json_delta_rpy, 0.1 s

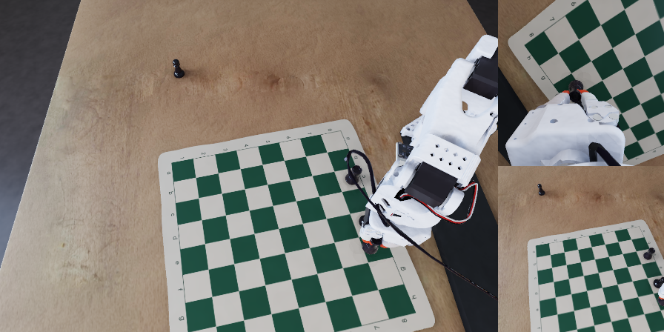R 136 165 58, 0 1 -100, 92 -39 0, 12. Camera 293 285 493, 0 -48 -88, -100 5 -3

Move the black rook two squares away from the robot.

{"arm": {"position": {"x": 1.4, "y": 0.1, "z": 0.3}, "rotation": {"roll": 0.2, "pitch": -0.2, "yaw": -0.1}, "grip": 0.05}}
